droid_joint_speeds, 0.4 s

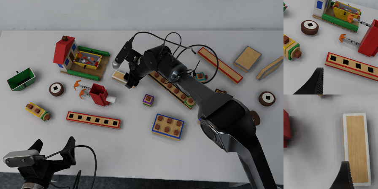R joints 36 138 -118 16 48 -33, 444 83 57, 24 43 -87, 88 -47 1, 50. L joints -7 2 -1 4 26 -19, 173 285 144, 92 -8 -39, 1 -97 23, 100. Camera 1 -6 849, 41 6 -91, 1 -100 -6

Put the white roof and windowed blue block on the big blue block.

[0.01, 0.02, -0.02, 0.00, 0.00, 0.00, 0.50, 0.00, 0.00, 0.00, 0.00, 0.00, 0.00, 0.00]
